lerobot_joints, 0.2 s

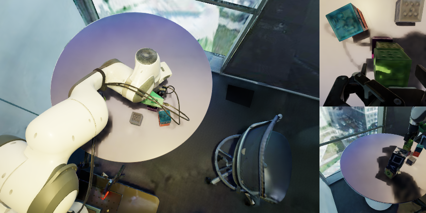R joints -10 30 -4 -102 2 131 -16, 635 -163 142, -2 -1 -100, -3 100 -1, 87. Camera 321 -304 1051, 28 9 -95, 30 -95 0
{"j1.pos": -10.4, "j2.pos": 30.4, "j3.pos": -4.3, "j4.pos": -102.1, "j5.pos": 2.0, "j6.pos": 131.4, "j7.pos": -16.4, "grip.pos": 99}

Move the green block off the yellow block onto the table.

{"j1.pos": -10.5, "j2.pos": 30.1, "j3.pos": -4.1, "j4.pos": -102.9, "j5.pos": 2.4, "j6.pos": 132.7, "j7.pos": -16.1, "grip.pos": 100}
